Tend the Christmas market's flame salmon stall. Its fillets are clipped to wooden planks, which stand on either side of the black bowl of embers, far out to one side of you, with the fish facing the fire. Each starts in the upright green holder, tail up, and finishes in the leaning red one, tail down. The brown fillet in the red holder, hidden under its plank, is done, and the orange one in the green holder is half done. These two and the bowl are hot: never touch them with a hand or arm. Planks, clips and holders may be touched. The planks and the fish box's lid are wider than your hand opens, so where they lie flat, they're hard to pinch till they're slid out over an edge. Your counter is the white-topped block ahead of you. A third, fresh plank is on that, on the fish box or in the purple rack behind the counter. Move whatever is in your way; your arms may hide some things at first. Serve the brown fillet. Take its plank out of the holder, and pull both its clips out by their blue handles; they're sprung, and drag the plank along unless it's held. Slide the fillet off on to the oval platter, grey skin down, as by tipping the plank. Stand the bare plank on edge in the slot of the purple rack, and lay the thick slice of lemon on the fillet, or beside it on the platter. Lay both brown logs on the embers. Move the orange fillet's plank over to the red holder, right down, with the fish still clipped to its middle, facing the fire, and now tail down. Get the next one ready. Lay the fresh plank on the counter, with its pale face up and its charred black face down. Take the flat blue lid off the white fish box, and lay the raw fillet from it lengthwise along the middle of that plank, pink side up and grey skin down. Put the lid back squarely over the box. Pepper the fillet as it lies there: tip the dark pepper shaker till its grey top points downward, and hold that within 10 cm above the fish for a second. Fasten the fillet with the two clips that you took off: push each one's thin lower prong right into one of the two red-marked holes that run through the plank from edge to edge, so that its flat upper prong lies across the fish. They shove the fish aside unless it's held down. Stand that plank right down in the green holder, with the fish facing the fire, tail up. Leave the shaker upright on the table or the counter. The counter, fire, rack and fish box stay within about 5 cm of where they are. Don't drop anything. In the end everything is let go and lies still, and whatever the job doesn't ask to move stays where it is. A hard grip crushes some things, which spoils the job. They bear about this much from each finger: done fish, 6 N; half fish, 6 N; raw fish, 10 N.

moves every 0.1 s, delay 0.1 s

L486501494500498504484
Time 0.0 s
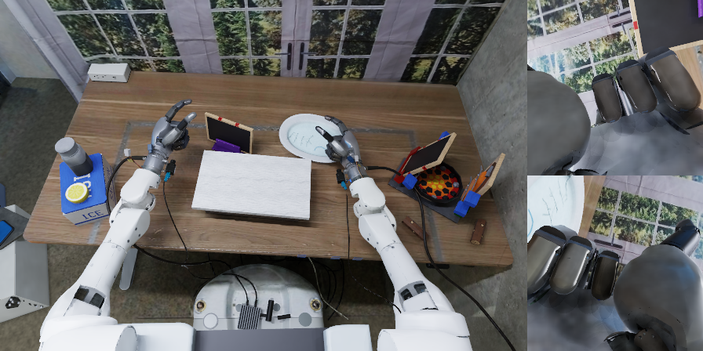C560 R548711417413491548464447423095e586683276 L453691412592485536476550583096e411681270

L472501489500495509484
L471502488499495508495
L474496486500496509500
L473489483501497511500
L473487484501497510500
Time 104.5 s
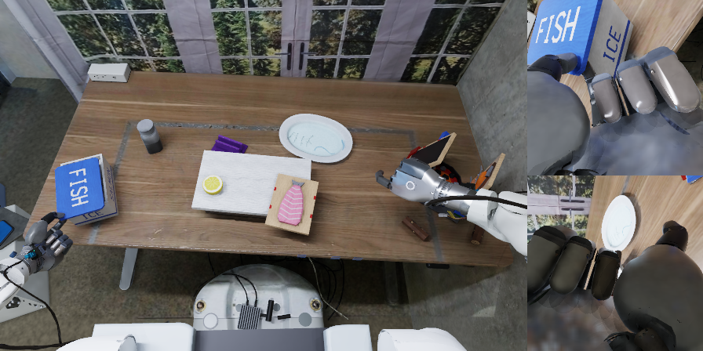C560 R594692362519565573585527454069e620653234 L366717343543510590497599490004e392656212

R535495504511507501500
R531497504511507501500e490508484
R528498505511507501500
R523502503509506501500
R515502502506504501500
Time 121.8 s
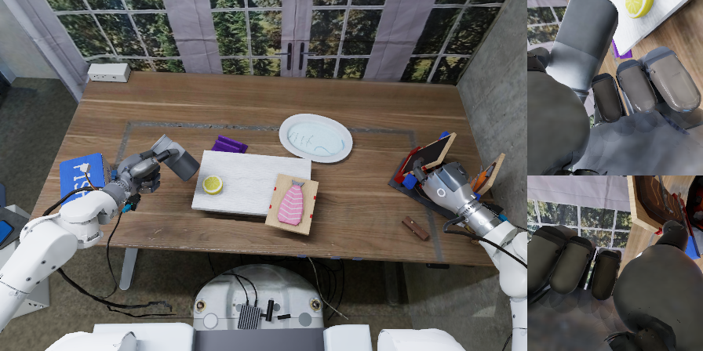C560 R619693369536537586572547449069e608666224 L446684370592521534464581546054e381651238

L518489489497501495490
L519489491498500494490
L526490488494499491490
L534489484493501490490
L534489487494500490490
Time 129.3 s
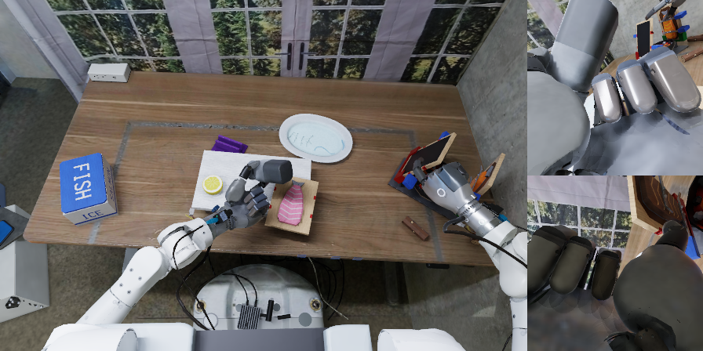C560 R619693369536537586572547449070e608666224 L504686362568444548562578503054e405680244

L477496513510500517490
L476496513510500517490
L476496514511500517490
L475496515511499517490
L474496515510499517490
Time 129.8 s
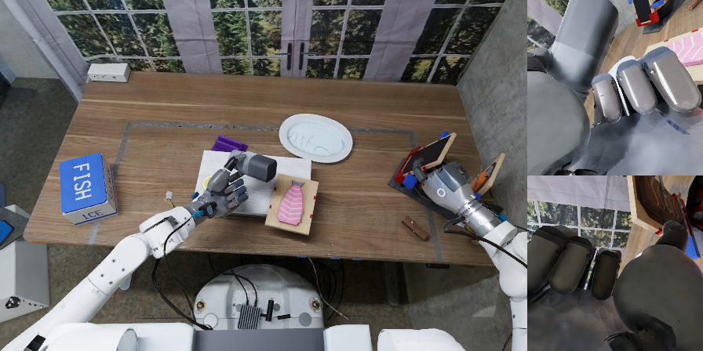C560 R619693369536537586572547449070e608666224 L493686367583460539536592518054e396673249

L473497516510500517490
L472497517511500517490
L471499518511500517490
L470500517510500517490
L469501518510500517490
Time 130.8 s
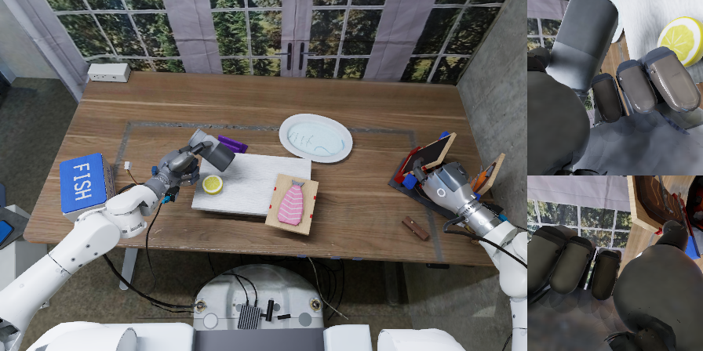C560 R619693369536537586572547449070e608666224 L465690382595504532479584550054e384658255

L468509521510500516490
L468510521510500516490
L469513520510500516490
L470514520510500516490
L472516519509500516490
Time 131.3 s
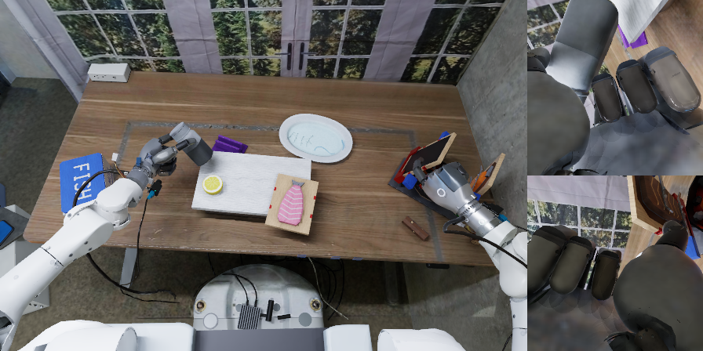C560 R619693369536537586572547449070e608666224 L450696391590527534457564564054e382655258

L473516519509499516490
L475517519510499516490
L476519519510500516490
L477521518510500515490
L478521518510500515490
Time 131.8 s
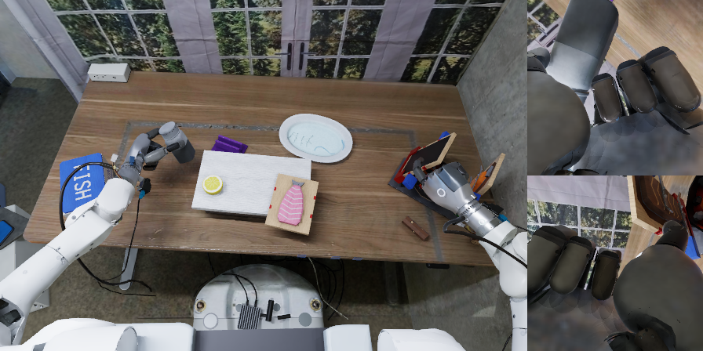C560 R619693369536537586572547449070e608666224 L438706398579548539442536573054e385658261

L480522517510499515490
L480522517510499515490
L488513511506500508490
L490512509505499506490
L491512510506500508490
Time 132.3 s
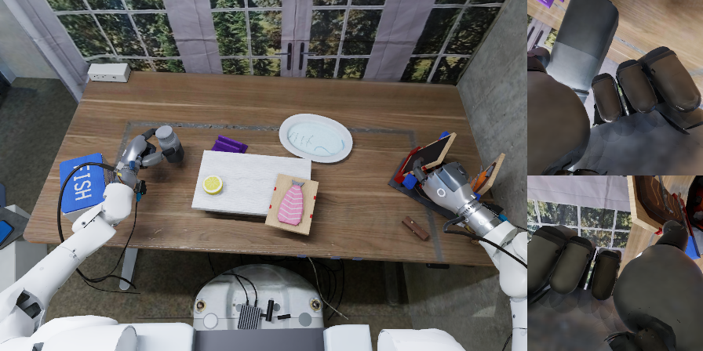C560 R619693369536537586572547449070e608666224 L430717404566559547437511577054e390665266

L491514509505500507490
L493506507503499504490
L496504505
L498505504
L498507503
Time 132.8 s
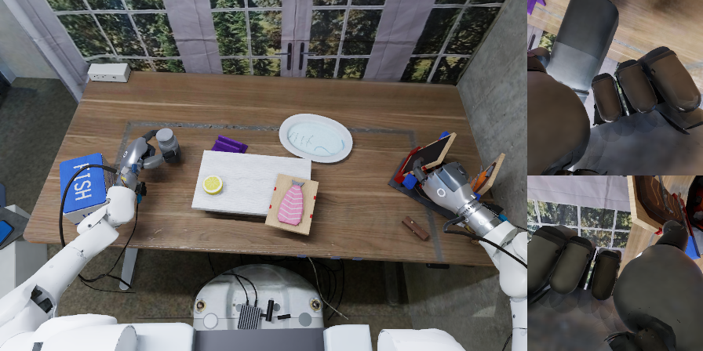C560 R619693369536537586572547449070e608666224 L428723406561561550436502577054e393668269

L497505503501500501490
L497504503
L497504504
L498504503
L498502503
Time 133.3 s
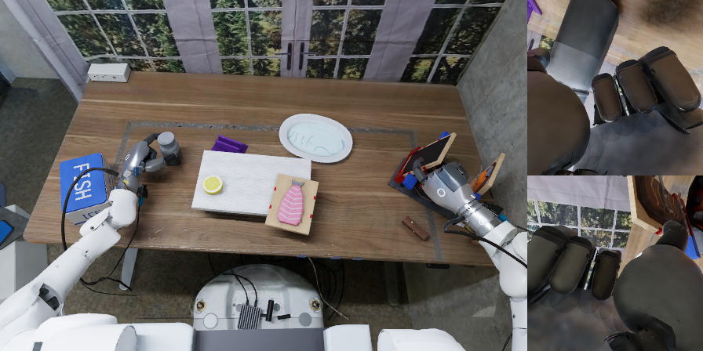C560 R619693369536537586572547449070e608666224 L428727406561562550436501577054e395670270

L498498503
L498496503
L497497503
L498497503
L498496503
L499497502
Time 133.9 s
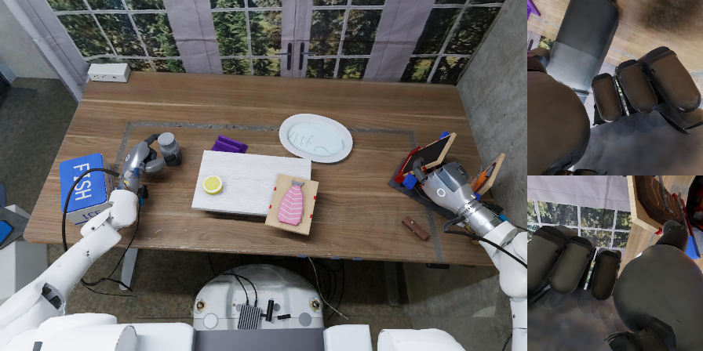C560 R619693369536537586572547449070e608666224 L428728407561562550436501577054e396670271

L499498501
L499498501
hold
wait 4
R504504509500500500465 L500500500501500500529
R507508518500500499465 L500500500501500500529
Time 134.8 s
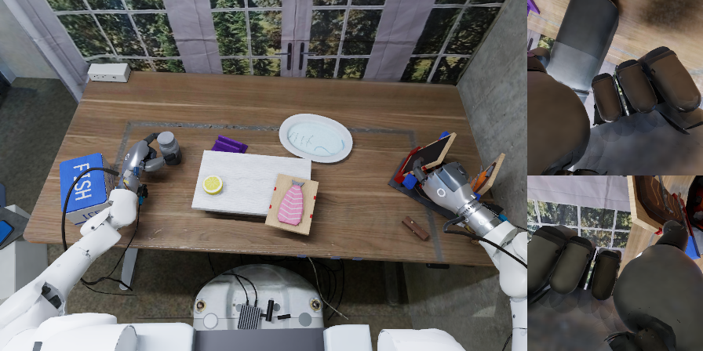C560 R620693369536537586572547449059e608666225 L428727407561561550436500577055e396670271

R508509521500500499490 L493493494500500500522
R506508519 L487487488
R505506515 L485487487
R502503508 L489492487
R500500503 L492494489
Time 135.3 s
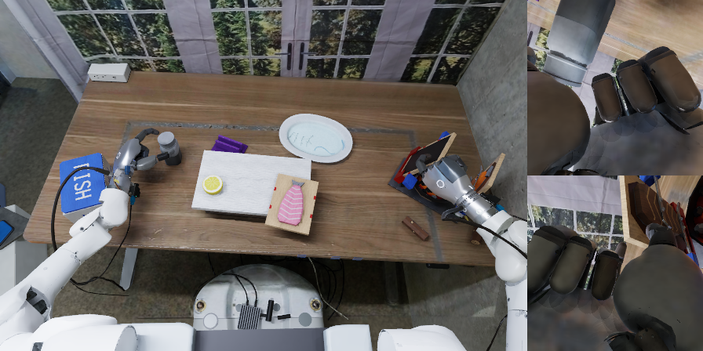C560 R623697377537537585572546449034e610668233 L423721404561561551436500577078e391666267

L492495491
L493496492
L494498493
L495499493
L495499494
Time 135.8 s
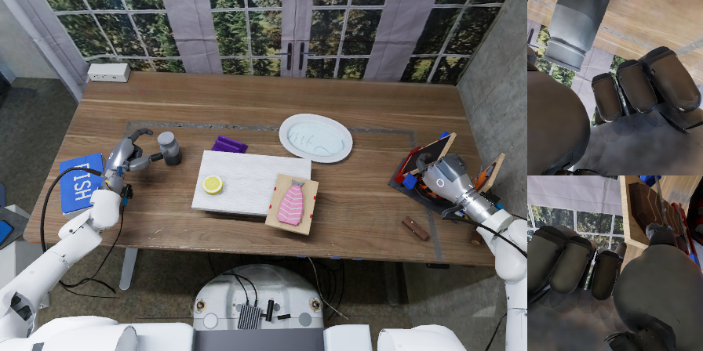C560 R623697377537537586573546449034e610668234 L420717401561561551436500577078e388662264

L495498494
L496498494
L498500496
L499503497
L500504497
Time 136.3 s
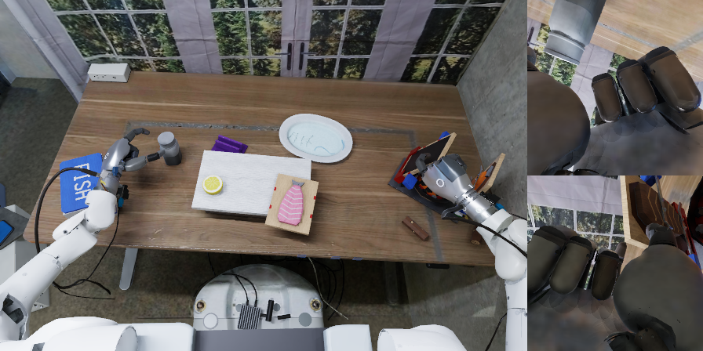C560 R623697377537537586573546449034e610668234 L419715400561561551436500577078e386660263

L500504497
L499504498
L499503498
L499503498
L500502499
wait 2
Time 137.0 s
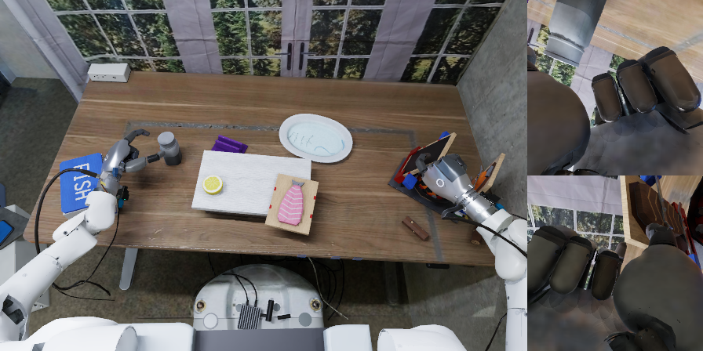C560 R623697377536537586573546449034e610668234 L418716399561561551436500577078e386660263

R500500500500500500464
R500500500500500500464
R500500500500500500495
R500500500500500500495
R500500500500500500495
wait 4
R503488498 L503482505495501495460
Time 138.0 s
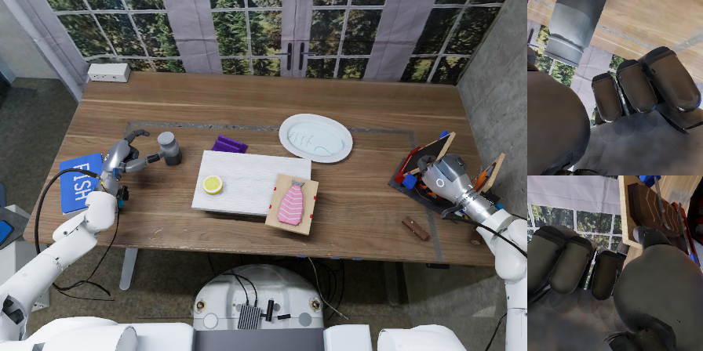C560 R623697377536537586573546449008e610667234 L418716399561561551436500577078e385659263

R506475495 L506463510490502489460
R506467495500500501495 L509448514490504488485
R505467496499500502495 L511446515491505489500
R499472497497499505495 L511450514492504491500
R494476499496498508495 L511454513493504492500
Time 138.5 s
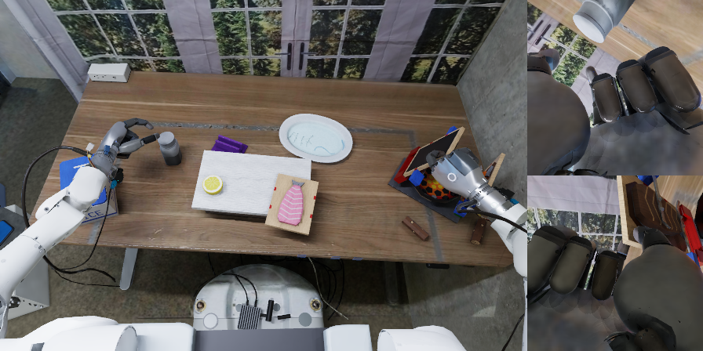C560 R624687375534541584571547448008e613664233 L422700404575556537442527577037e381651265

R495481500497498507495 L510462510494504493500e499495506
R494483501496499508495 L511463509494503493500e501498507
R492485501494499511495 L515462509493503491500
R491484502495498510495 L515465508494503493500
R492484502495499510495 L517464508494503493500
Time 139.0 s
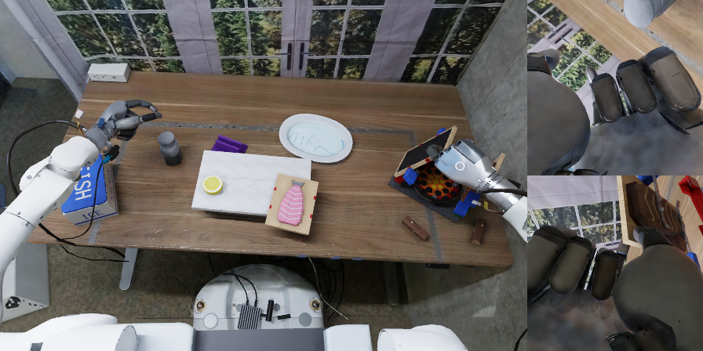C560 R619681374523555580564553445008e616660237 L428684408584548524452546575037e380647269

R490486502494500511495 L521464506492504492500
R492487502495500510495e507491509 L520467506493503492500
R492488502495500510495e507491510 L522468504494502492500e506502516
R490491501493500511495 L527471501492503491500e507503518
R490492501494499510495 L526472501493503492500
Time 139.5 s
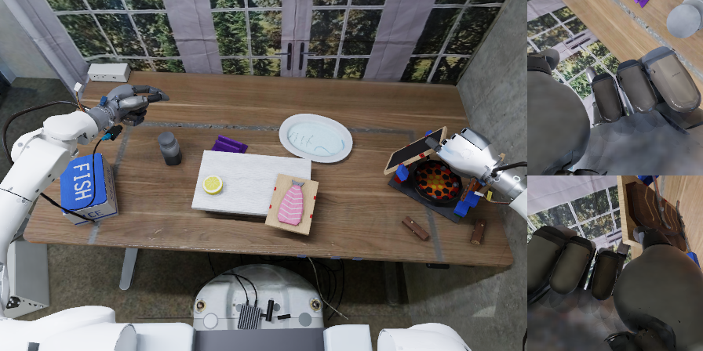C560 R613676374510568573554558439008e619656242 L438671409591538514463563568037e382645276

R490491502495500510495 L526474500494502492500
R489493502493501512495 L530477497493501491500
R489494502494500511495 L529481496494501492500
R487493502493500512495 L515486499498501496500
R484494502491501515495 L504493500
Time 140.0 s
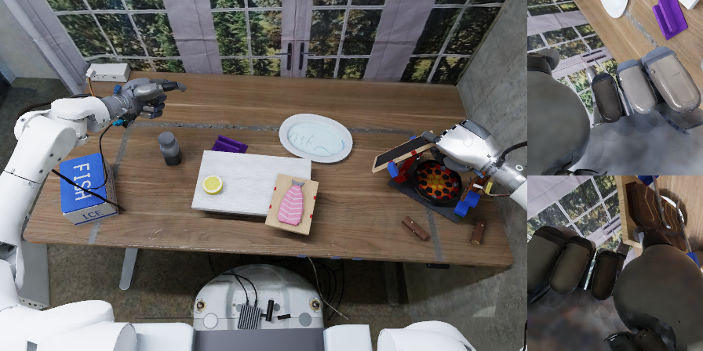C560 R607673374495577564542560432008e621654247 L451662408596526507475575561037e385646283

R482495502490501516495e506486506 L500497500
R482498501490501516495e507485504 L500498500
R482502499489501516495
R482505499488501516495 L500498500
R481503500489501516495
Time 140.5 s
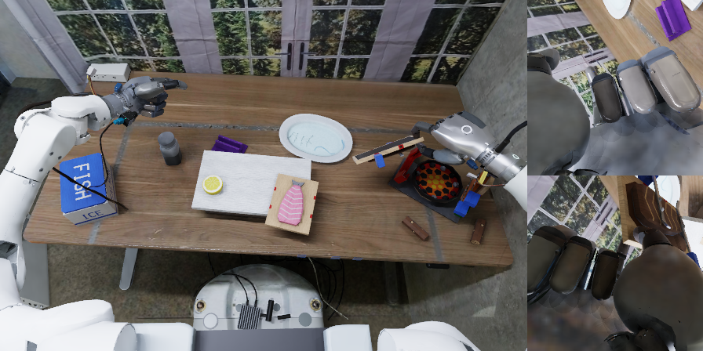C560 R597669375472582550523556421008e623649250 L451661408596526507475575561037e385646283

R480503500489502516495
R479505500489502516495
R478505499489501516495
R477505499489501516495
R477506500489502516495
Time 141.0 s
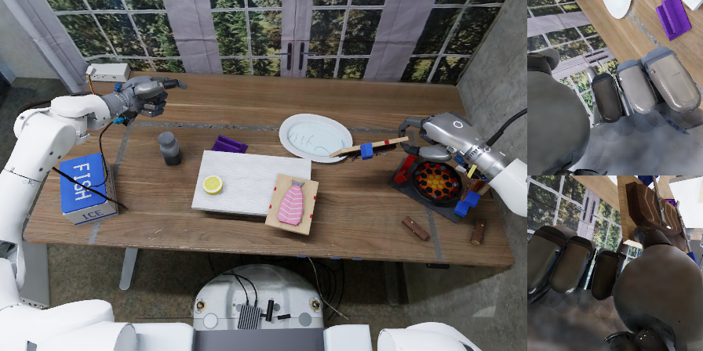C560 R588669376450579536505544410008e624648250 L451661408596526507475575561037e385646284

R475506500489501516495
R475505499489501516495
R475505500490502516495
R474505500490502517495e495512497
R472506500490501517495
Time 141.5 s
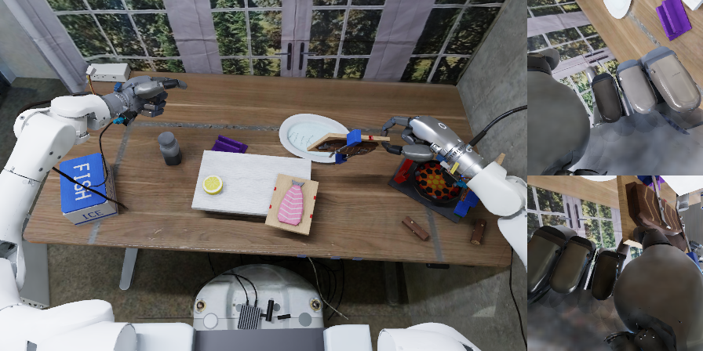C560 R577671376429567524491525404008e623649250 L451661408596526507475575561037e385646284

R472504501490501517495
R472502502491502517495
R472503501490502517495
R470503501490502517495
R470503502491502517495
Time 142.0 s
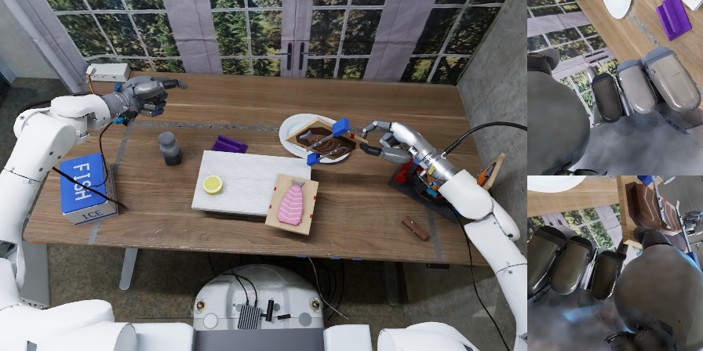C560 R564674377413547517482502402008e620655249 L451661408596526507475575561037e385646284

R469503502491502517495
R469502503491502517495
R467501503491501518495
R467501503491501518495
R466502504491502517495
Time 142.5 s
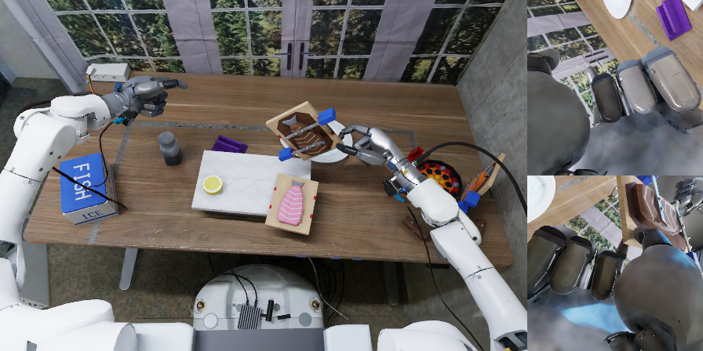C560 R550677379404522515481478404008e616663249 L451661408596526507475575561037e385646284

R465501504491502517495
R464500504490502517495
R463500505490502517495
R462499505491502517495
R461499506491502518495
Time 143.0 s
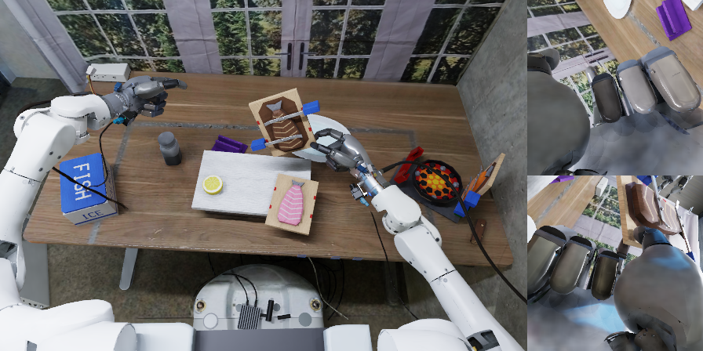C560 R534680382402497518485455412008e608672250 L451661408596526507475575561037e385646284

R460498506490502517495
R460498506490502516495
R473495503495501510495
R473495504495501510495
R469497507492502513495
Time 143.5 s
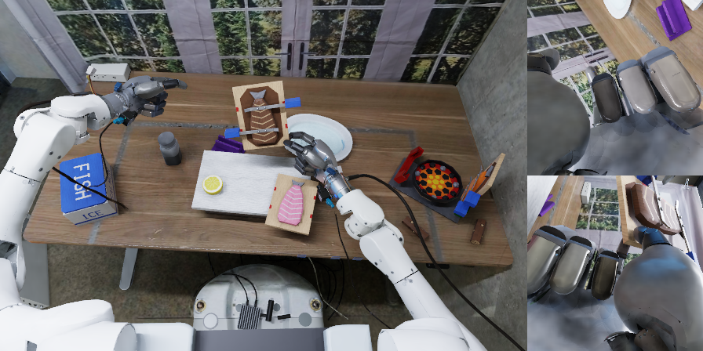C560 R518681384406477525494439421008e596681253 L451661408596526507475575561037e385646284

R471496504494501511495
R471495505494501510495
R468495508492502512495
R469495505493501510495
R469496505493502510495
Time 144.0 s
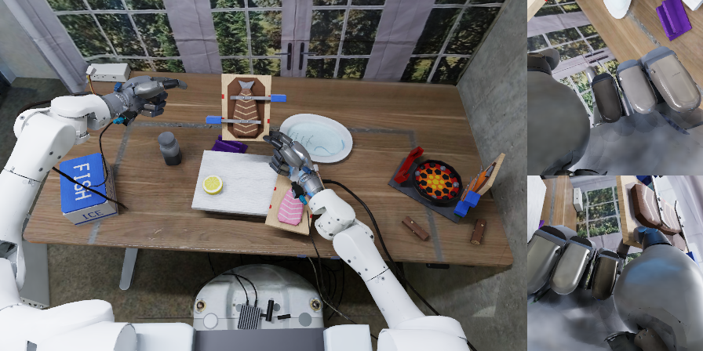C560 R503682387412464532504428431008e585687256 L451661408596526507475575561037e385646284

R469495508492503510495
R466495506493501510495
R481494504497501506495
R485495504497501505495
R485496505496501505495
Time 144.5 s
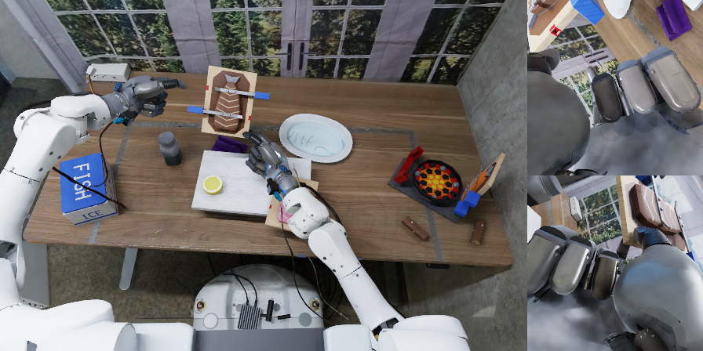C560 R491682390419458540512421440008e573691258 L451661408596526507475575561037e385646284

R482495503496501505495
R486495503497501504495
R489495502498501503495
R491495503499501503495
R491495502499500503495
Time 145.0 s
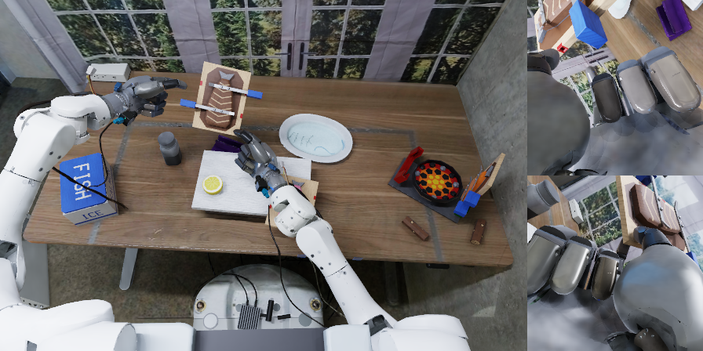C560 R485682391422456545515418445008e567692260 L451661408596526507475575561037e385646284

R492496502498500503495
R493496502498501503495
R493496502
R495496501
R499496501
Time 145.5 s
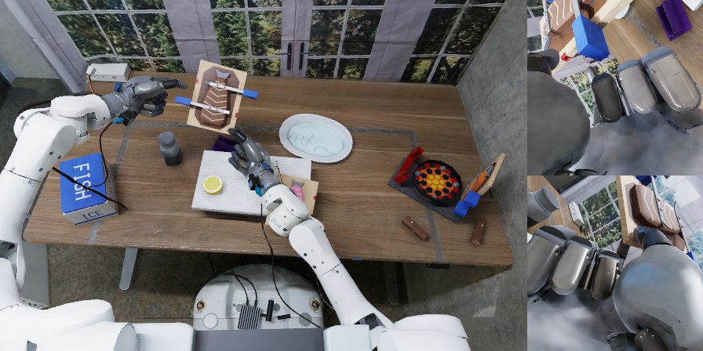C560 R481682392424455547517417447008e563692260 L451661408596526507475575561037e385646284

R500495501
R500495501
R500495501
R500495501
R500496500
R500497500
hold
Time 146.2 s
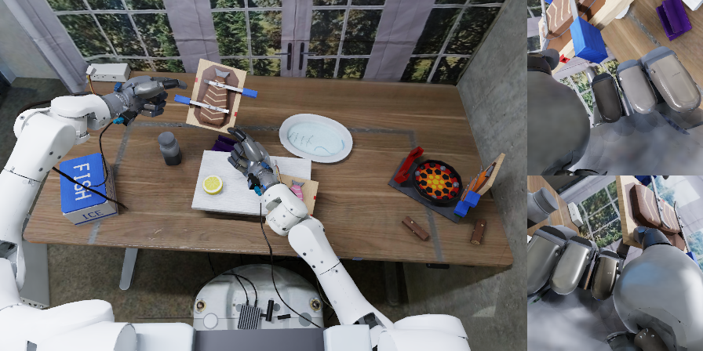C560 R481681392424454547517417447008e563692261 L451661408596526507475575561037e385646284

hold
hold
L507503501499499498500
L513506502499498497500
L516508501499499497500
L510507499
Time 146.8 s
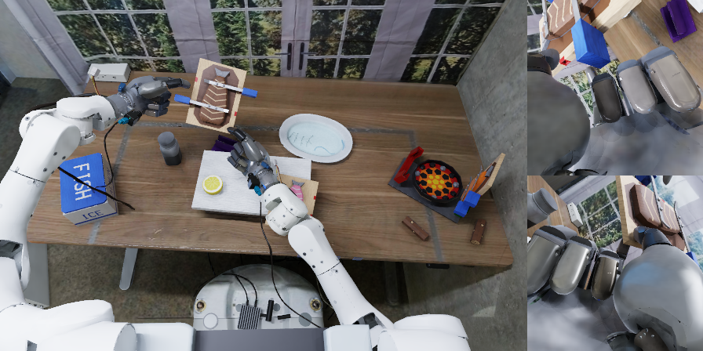C560 R481681392424454547518417447008e563692261 L454661409597523509476576560037e386648284

L507506499
L508505500
L510506500
L509504500
L511505498
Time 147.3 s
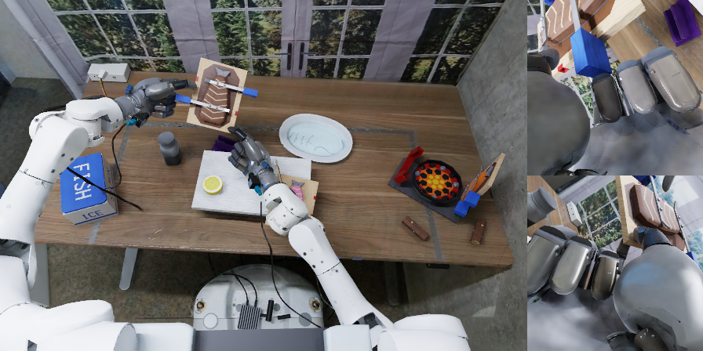C560 R481680393425454547517417447008e563692261 L457662410597523510476576560037e387650285

R498500499 L512505498
R498500499 L512505497
R497500498 L510505496
R496500497 L509505495
R496500497 L509504495
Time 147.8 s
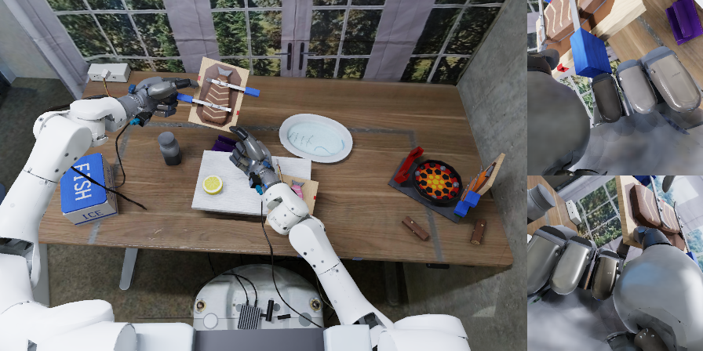C560 R482681393425454548517417447008e563692261 L458663411597523511475576560037e388650286

R496500497 L509504495
R496500498 L509504495
R496500498 L509504495
R496500498 L509504495
R496500498 L509504495
R496500498 L509504495499502498464
R496500498 L509504495499502498464
R495500497 L508505495
R495500497 L508505495
R495500497 L508505495
